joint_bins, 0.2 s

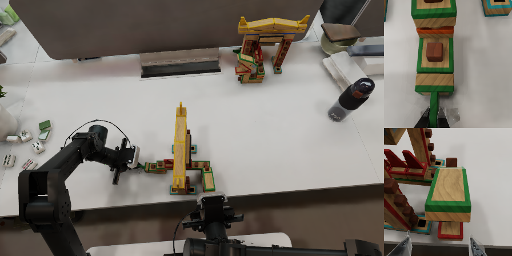R joints 81 76 45 -39 57 69, 183 -76 128, 85 5 -52, 5 -100 -2, 50. L joints -3 118 76 -52 44 98, 346 168 23, -10 -70 -71, -99 15 -1, 5. Camera 39 -28 903, 46 -1 -89, -7 -100 -2

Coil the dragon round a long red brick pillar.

117 103 155 85 94 104 146 128 115 108 149 129 107 0
